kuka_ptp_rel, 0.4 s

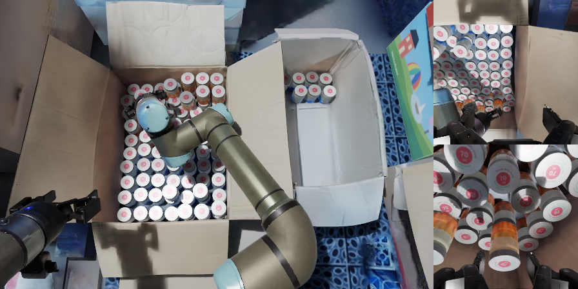R joints 123 -38 57 -147 -91 1, 723 319 160, 51 33 -80, -54 84 0, 56. L joints 73 -127 111 -102 -83 -15, 372 367 441, 48 -1 -88, -1 100 -1, 88. Camera 309 57 1073, 27 1 -96, 2 -100 -1

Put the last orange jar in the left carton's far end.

R: PTP_REL {A1 -1.58, A2 -1.95, A3 1.24, A4 1.37, A5 1.09, A6 -1.80}
R: GRIP(56.2)
